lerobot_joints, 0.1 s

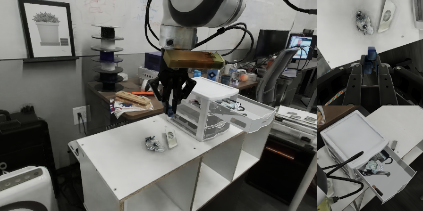R joints 24 25 -10 -100 5 124 30, 634 172 165, -1 1 -100, -32 -95 0, 21. Camera 272 515 393, 70 -59 -40, -61 -79 7
{"j1.pos": 23.8, "j2.pos": 25.2, "j3.pos": -10.0, "j4.pos": -99.6, "j5.pos": 4.5, "j6.pos": 124.0, "j7.pos": 30.1, "grip.pos": 24}

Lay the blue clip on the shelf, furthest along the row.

{"j1.pos": 25.2, "j2.pos": 29.6, "j3.pos": -8.5, "j4.pos": -95.3, "j5.pos": 3.9, "j6.pos": 124.3, "j7.pos": 29.0, "grip.pos": 0}
